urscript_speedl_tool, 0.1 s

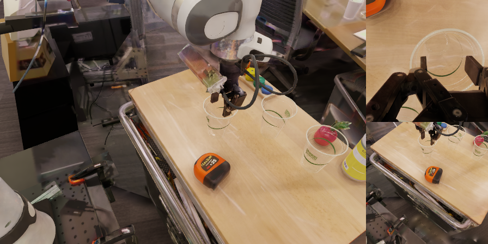R 100 486 497, -1 100 -2, -46 1 89, 54. Camera 595, 0 74 67, 100 0 0

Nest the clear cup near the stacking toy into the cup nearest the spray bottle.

speedl(in_tool([0.019, -0.002, 0.067, -0.02, 0.08, 0.01]), a=5)
rq_move(96)
